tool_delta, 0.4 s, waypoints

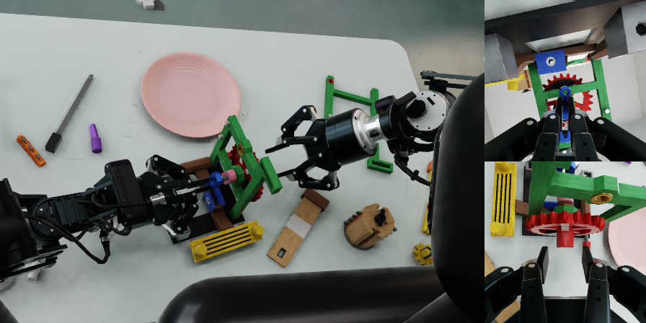R 261 731 406, -56 83 3, -38 -29 88, 40. L 148 775 368, 86 26 44, -40 -20 89, 9. Camera 857, 23 85 47, 96 -27 0

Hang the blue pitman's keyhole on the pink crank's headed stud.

R500500500500500500501 L495500511500501500491
